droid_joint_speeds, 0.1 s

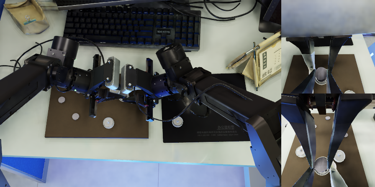R joints 33 119 77 -9 -44 -43, 346 59 75, -1 83 -56, 100 1 -1, 26. L joints -14 109 69 -30 53 65, 346 77 94, 0 -83 -56, -100 0 1, 18. Camera 23 -9 861, 38 4 -92, 3 -100 -3

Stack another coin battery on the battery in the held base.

[0.00, 0.00, 0.00, 0.00, 0.00, 0.00, 0.82, -0.02, -0.04, 0.01, -0.02, -0.07, -0.06, 0.87]
